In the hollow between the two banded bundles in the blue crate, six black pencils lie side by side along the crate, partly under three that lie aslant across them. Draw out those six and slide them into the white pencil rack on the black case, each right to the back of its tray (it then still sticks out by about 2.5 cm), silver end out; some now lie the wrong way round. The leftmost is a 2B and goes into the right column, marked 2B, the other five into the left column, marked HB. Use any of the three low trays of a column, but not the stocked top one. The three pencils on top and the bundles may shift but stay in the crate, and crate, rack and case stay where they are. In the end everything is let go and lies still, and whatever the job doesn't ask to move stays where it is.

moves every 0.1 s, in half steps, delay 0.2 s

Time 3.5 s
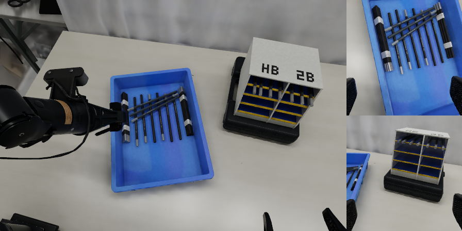C561 R554610260497521598599487506100 L461614310525587542597475494100

L598610489474480527500
L588616483478480528500
L562618483487484522500
L538616487492490516500
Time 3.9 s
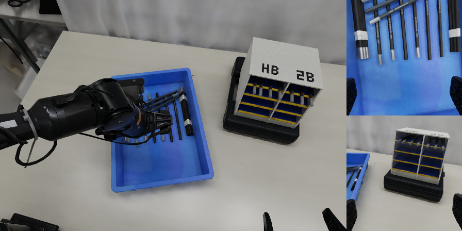C561 R554610260497521598599487506100 L480632310509596526599488508100

L515592494496494509500
L510568500
L507536502
L502520500
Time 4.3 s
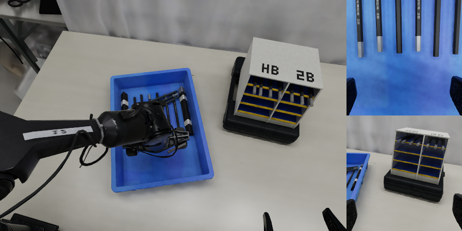C561 R554610260497521598599487506100 L486650308499598520599498515100

L499512496
L497508495
L497508495
L495510495
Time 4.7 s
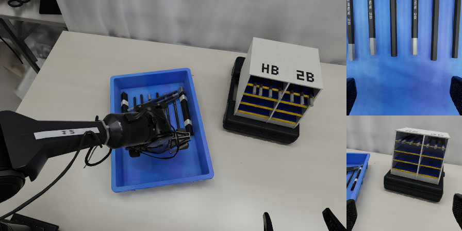C561 R554610260497521598599487506100 L487652308500598521599497515100

L497508497
L498504499
hold
hold
hold
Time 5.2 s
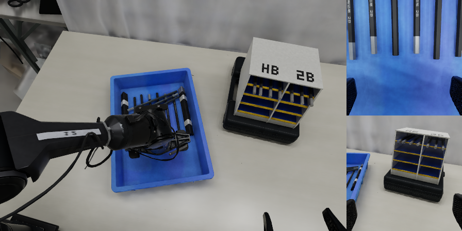C561 R554610260497521598599487506100 L486653308499598521599498515100

L500502502498500500460
L501506504496500501460
L500510508494502499461
L503508512491500498480
L505506513491500496492
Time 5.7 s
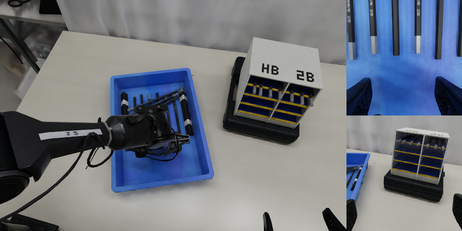C561 R554610260497521598599487506100 L486654308498598520599499514060

L505506513491498496500
L505506513491498496500
L505506513491498496500
L506506515491498496500
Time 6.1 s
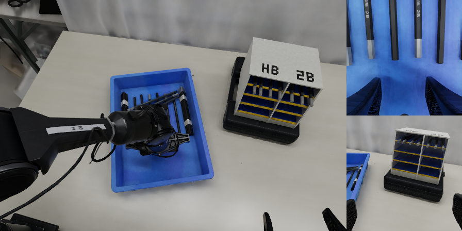C561 R554610260497521598599487506100 L486656309499599516599499513046

L506506515491498496500
L503506514491498496500
L502506510491498498500
L502508510491498498500
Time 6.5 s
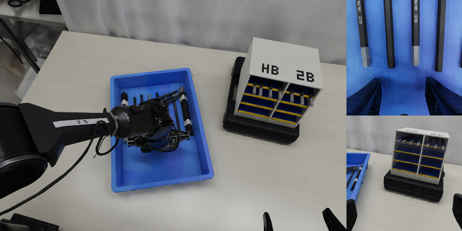C561 R554610260497521598599487506100 L487658311500599512599499513046

L504508507493498498500
L503508505
L503508505
L503512503
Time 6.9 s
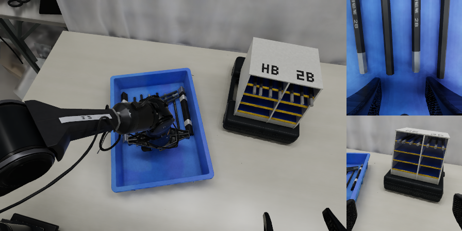C561 R554610260497521598599487506100 L487660312500600509599499513046

L500500500500500500500
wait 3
L498498507
L497494511498496499500
L494490528498490499500
L493484547497484497500
L488484569497478497500
L484486580498476499500
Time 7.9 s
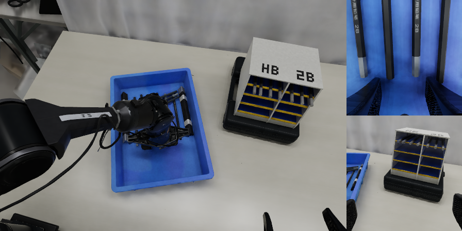C561 R554610260497521598599487506100 L486660314500600509599498515046

L482492587498474499500
L480494589498474499500
L484494586500478498500
L487492583500484500500
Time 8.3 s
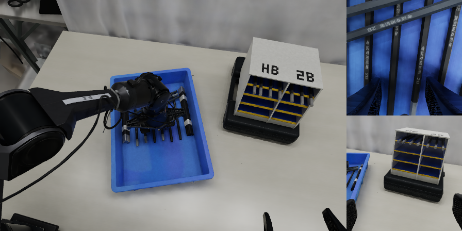C561 R554610260497521598599487506100 L484659325500600509597498526046

L492492578502492500500
L496490575502498501500
L495492571504508501500
L494492569507514502500
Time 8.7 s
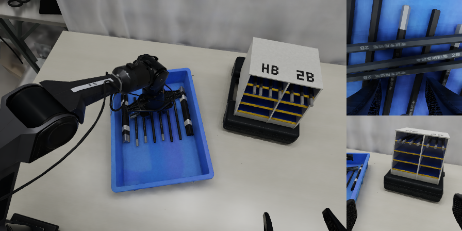C561 R554610260497521598599487506100 L482659340499600509593498536046

L492492568511526503500
L489492566513534503500
L490492554511532503500
L490494546509526504500
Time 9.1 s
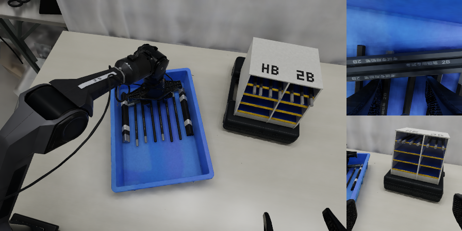C561 R554610260497521598599487506100 L482660351499599513596498527046

L495494532509514502500
L495494522506508501500
L496494515
L497494513
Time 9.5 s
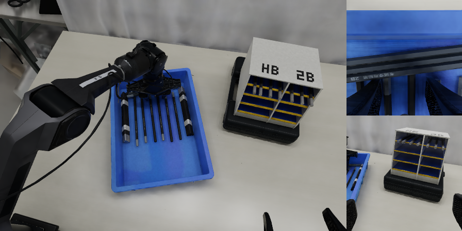C561 R554610260497521598599487506100 L481660356499599515599499515046

L497494513
L497494515
L497494511
L498494507
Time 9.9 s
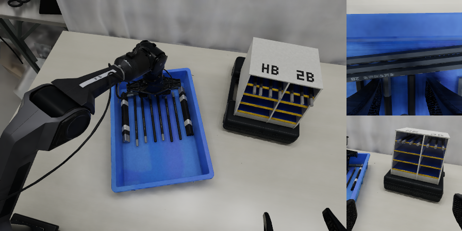C561 R554610260497521598599487506100 L481660357499599516599499514046

L501494504
L502496501
L502496500
hold
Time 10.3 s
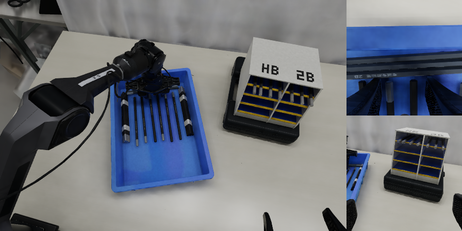C561 R554610260497521598599487506100 L480660358499598517599498513046

hold
R493484506493496504460 L502486489
R484466512485494508460 L504472481
R465434535472488513460 L507444453
